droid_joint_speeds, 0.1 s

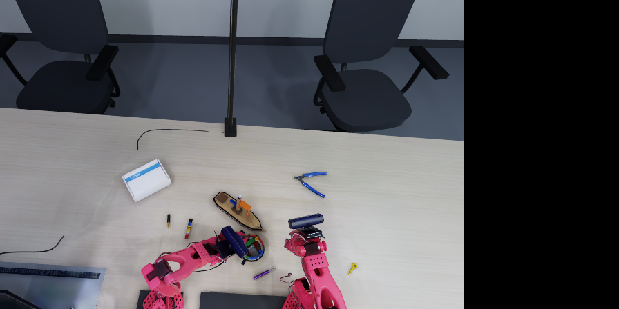R joints -15 -54 50 67 138, 154 -149 90, 45 10 -89, 78 -52 34, 15. L joints 52 -9 52 -6 92, 171 -16 60, 51 -61 -61, -78 -62 -2, 4. Camera -105 24 878, 57 0 -82, 4 -100 3

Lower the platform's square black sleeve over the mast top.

[0.00, 0.00, 0.00, 0.00, 0.00, 0.87, -0.03, -0.43, -0.60, 1.04, 0.00, 1.00]
